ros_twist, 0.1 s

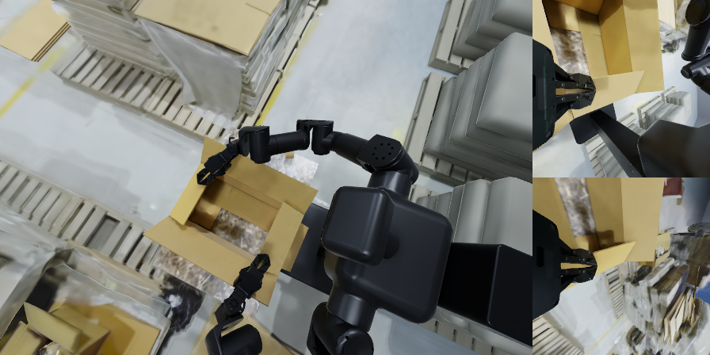R 601 10 338, 49 64 -59, 87 -38 30, 0. L 217 170 336, -18 -65 -74, -97 25 3, 0. Camera 248 92 1204, 11 -24 -96, -91 -41 0

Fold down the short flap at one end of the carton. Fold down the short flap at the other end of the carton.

right_twist: {linear: {x: -0.026, y: 0.007, z: -0.046}, angular: {x: -0.05, y: 0.04, z: 0.07}}
right_gripper: {position: 0.000}
left_twist: {linear: {x: 0.029, y: -0.015, z: -0.038}, angular: {x: 0.07, y: -0.09, z: 0.08}}
left_gripper: {position: 0.000}
